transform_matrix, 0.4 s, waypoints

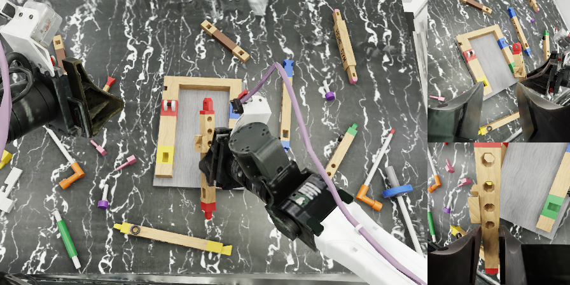R 263 -23 148, 57 51 -64, 27 -85 -44, 20. L 296 129 324, 69 -56 -46, -41 -83 39, 38. Camera 61 -27 803, 34 0 -94, 4 -100 2
right matrix: 0.775 0.273 0.570 0.263 -0.078 -0.854 0.515 -0.023 0.627 -0.444 -0.641 0.148; gripper: 0.020
left matrix: 0.592 -0.411 0.693 0.296 0.081 -0.826 -0.558 0.129 0.802 0.387 -0.456 0.324; gripper: 0.038

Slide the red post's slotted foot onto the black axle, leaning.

right matrix: 0.650 0.394 0.650 0.278 -0.185 -0.747 0.638 0.026 0.737 -0.535 -0.413 0.222; gripper: 0.007
left matrix: 0.572 -0.483 0.663 0.301 0.095 -0.764 -0.638 0.099 0.815 0.428 -0.391 0.342
